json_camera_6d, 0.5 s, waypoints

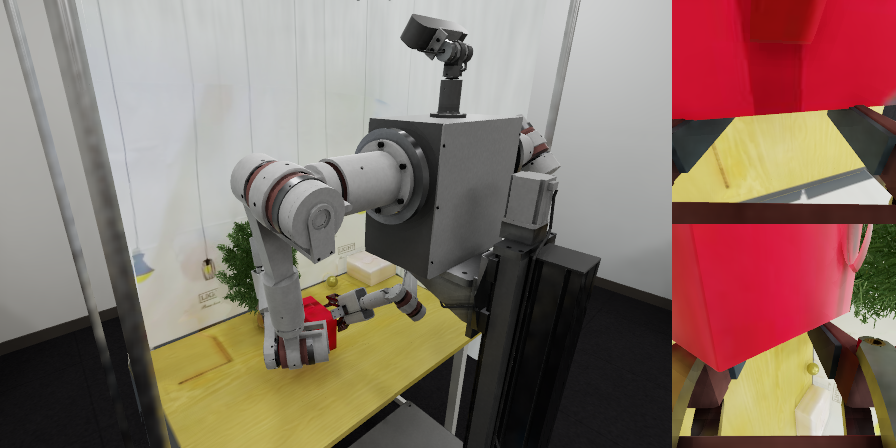R -30 282 1115, -56 36 74, -33 -92 20, 45. L -172 314 1025, 14 98 17, 55 6 -83, 77. Camera 771, 0 -94 -34
{"right": {"position": [-0.030, 0.282, 1.115], "rotation": [-0.757, 0.137, -0.639, -0.334, -0.921, 0.198], "gripper": 0.045}, "left": {"position": [-0.172, 0.314, 1.025], "rotation": [0.821, -0.213, 0.530, 0.553, 0.063, -0.831], "gripper": 0.077}}

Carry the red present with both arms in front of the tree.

{"right": {"position": [-0.009, 0.282, 1.131], "rotation": [-0.770, 0.150, -0.620, -0.339, -0.919, 0.199], "gripper": 0.045}, "left": {"position": [-0.148, 0.314, 1.046], "rotation": [0.828, -0.218, 0.516, 0.541, 0.073, -0.838], "gripper": 0.078}}
